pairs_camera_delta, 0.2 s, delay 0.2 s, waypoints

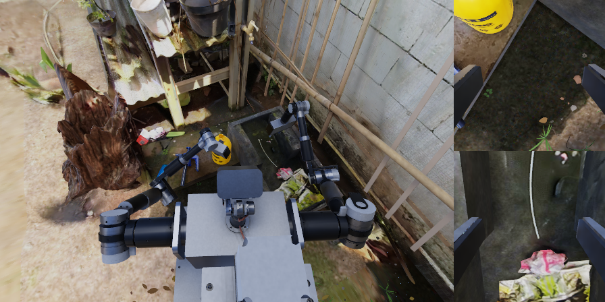R 286 -102 1433, -10 36 93, 91 -36 23, 55. L -39 17 1325, 19 33 92, 83 44 -33, 60. Camera 1450, 0 -53 -85

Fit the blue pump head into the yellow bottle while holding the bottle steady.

R: position x=+1 y=+4 z=+3 rotation rx=+0.0 ry=+0.4 rz=-0.1 grip=-1 | L: position x=-210 y=+65 z=+183 rotation rx=-3.8 ry=-16.2 rz=-19.7 grip=-1
